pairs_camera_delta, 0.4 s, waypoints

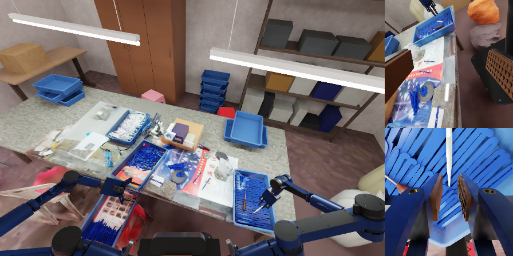R 479 536 1143, -15 75 65, 50 62 -60, 17. L -300 357 909, 85 38 37, -28 91 -30, 75. Camera 1298, 3 -71 -71

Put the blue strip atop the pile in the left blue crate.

R: position x=+0 y=+0 z=+0 rotation rx=+0.0 ry=-0.1 rz=+0.0 grip=-1 | L: position x=+70 y=+60 z=+97 rotation rx=-17.6 ry=+6.3 rz=-20.4
